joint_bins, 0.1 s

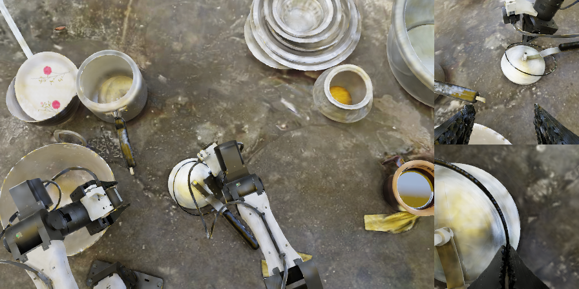R joints 37 114 80 -34 -12 -15, 343 69 45, 17 39 -91, 81 -58 -10, 4. L joints 45 64 62 -81 50 89, 212 262 219, 59 -50 -64, -70 -71 -10, 57. Camera 186 22 1095, 22 6 -97, 26 -97 0

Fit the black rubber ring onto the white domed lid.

128 128 128 128 128 128 0 128 127 128 129 128 127 158
